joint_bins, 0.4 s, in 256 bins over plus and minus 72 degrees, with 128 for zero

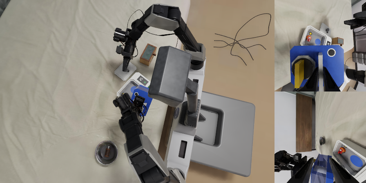R joints 6 110 -74 19 65 17, 371 -137 242, 0 93 -37, 1 -37 -93, 35. L joints -47 102 -72 26 -14 -37, 242 22 234, -8 -56 -82, -12 -81 57, 8. Camera 207 206 1051, 7 -28 -96, -97 -26 0

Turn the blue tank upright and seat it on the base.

129 128 134 114 134 136 96 158 132 142 91 74 132 0
